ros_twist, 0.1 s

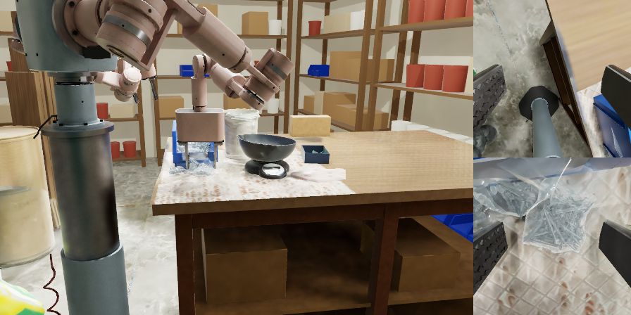R 354 -80 40, 9 11 -99, 77 -64 0, 80. L 421 408 210, 27 -2 -96, 61 -77 19, 82. Camera -337 -1052 387, 63 73 -26, 76 -66 0

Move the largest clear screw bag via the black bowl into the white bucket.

right_twist: {linear: {x: -0.001, y: 0.002, z: -0.049}, angular: {x: 0.00, y: 0.00, z: 0.00}}
right_gripper: {position: 0.080}
left_twist: {linear: {x: 0.000, y: 0.000, z: 0.000}, angular: {x: 0.00, y: 0.00, z: 0.00}}
left_gripper: {position: 0.082}
